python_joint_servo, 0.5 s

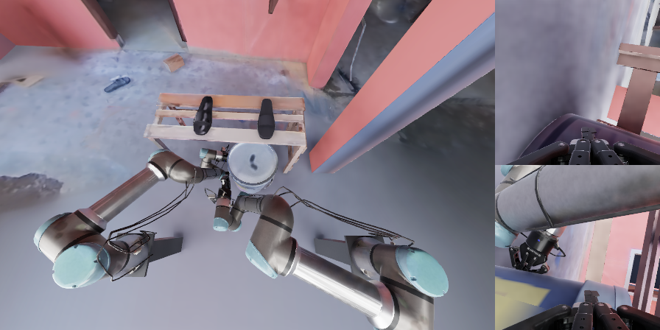R joints 155 -2 66 -214 -153 108, 414 134 284, 98 -3 -22, 22 16 96, 1. L joints 60 21 45 -203 -141 110, 610 61 47, 1 -90 -43, 28 -41 87, 0. Camera 104 4 1178, 38 1 -92, 1 -100 -1
right.servo_j([2.704, -0.028, 1.151, -3.742, -2.679, 1.883])
right.gripper.move(0.001)
left.servo_j([1.044, 0.362, 0.792, -3.547, -2.458, 1.914])
left.gripper.move(0.000)

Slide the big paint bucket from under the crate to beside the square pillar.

right.servo_j([2.693, -0.079, 1.271, -3.876, -2.636, 1.824])
right.gripper.move(0.000)
left.servo_j([1.024, 0.337, 0.880, -3.663, -2.422, 1.851])
